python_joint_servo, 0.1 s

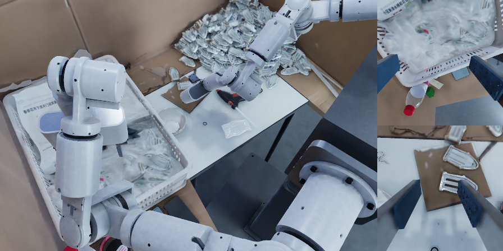R joints -23 111 145 58 47 -67 -64, 533 -50 80, 55 -11 -83, -20 -98 0, 47. L joints -155 -73 127 -100 -60 132 -17, 463 387 317, 9 0 -100, -64 -76 -6, 93. Camera 83 498 985, 34 -41 -85, -77 -64 0
right.servo_j([-0.397, 1.931, 2.534, 1.006, 0.825, -1.174, -1.115])
right.gripper.move(0.047)
left.servo_j([-2.705, -1.275, 2.223, -1.740, -1.044, 2.308, -0.291])
left.gripper.move(0.093)

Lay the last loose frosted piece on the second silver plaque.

right.servo_j([-0.360, 1.922, 2.496, 1.115, 0.737, -1.088, -1.183])
right.gripper.move(0.042)
left.servo_j([-2.704, -1.269, 2.220, -1.740, -1.045, 2.307, -0.284])
left.gripper.move(0.094)
